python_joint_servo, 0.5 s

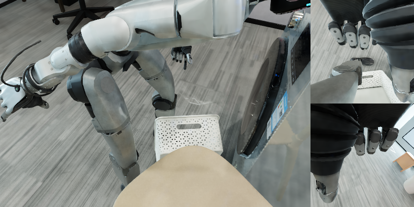R joints 8 -4 -13 69 12 -4 -4, -451 -256 641, -17 40 -90, 77 62 13, 86, tips -17 -67 134, -18 -176 117, 3 -97 80, 17 -99 74, 32 -101 70. L joints 29 26 26 -14 -42 21 0, -115 226 498, 32 -74 -59, -21 55 -81, 84, tips -24 56 134, -20 165 126, 4 95 83, 18 96 79, 32 99 76. Camera -8 -532 1094, -20 64 -74, 95 30 0
right.servo_j([0.140, -0.062, -0.234, 1.205, 0.208, -0.062, -0.066])
right.gripper.move(0.086)
right.move_thumb(-0.017, -0.067, 0.134)
right.move_index(-0.018, -0.176, 0.117)
right.move_middle(0.003, -0.097, 0.080)
right.move_ring(0.017, -0.099, 0.074)
right.move_little(0.032, -0.101, 0.070)
left.servo_j([0.499, 0.450, 0.459, -0.252, -0.738, 0.369, -0.007])
left.gripper.move(0.084)
left.move_thumb(-0.024, 0.056, 0.134)
left.move_index(-0.020, 0.165, 0.126)
left.move_middle(0.004, 0.095, 0.083)
left.move_ring(0.018, 0.096, 0.079)
left.move_little(0.032, 0.099, 0.076)

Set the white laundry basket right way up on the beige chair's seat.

left.servo_j([0.298, 0.454, 0.415, -0.483, -0.811, 0.570, 0.291])
